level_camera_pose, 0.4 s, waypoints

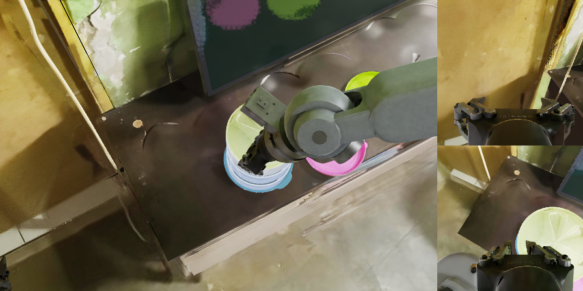R 49 877 334, -29 94 19, 56 0 83, 26. L -419 865 141, -16 58 80, 98 0 19, 102. Camera 1093, 0 92 38, 100 0 0
R512719333471594519556500583026 L395716285484558580598500519102

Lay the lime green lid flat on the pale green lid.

R515711336472594520558500581026
